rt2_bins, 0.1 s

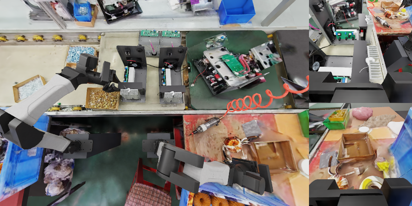R -89 -667 163, 1 -84 -55, -100 0 -1, 37. L 327 -31 201, -3 -82 -58, -100 3 2, 36. Camera 82 -227 853, 23 0 -97, -1 -100 0

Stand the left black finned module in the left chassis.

0 128 128 128 128 128 128 128 127 129 126 129 129 128 255
